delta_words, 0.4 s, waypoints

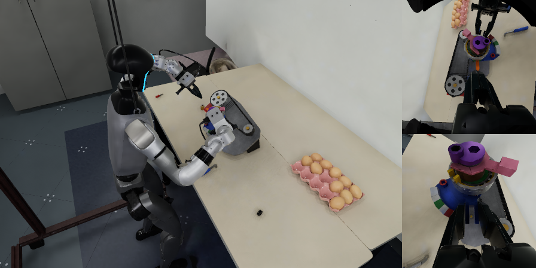R 82 722 845, -3 46 89, 85 -45 26, 20. L -5 648 943, 68 67 -29, -71 51 -49, 0. Camera 863, 0 67 74, 100 0 0

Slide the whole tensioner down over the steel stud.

R right 8 down 13 away 5 tipright 1 close 20 L right 6 near 22 tipaway 1 cw 1 tipleft 3
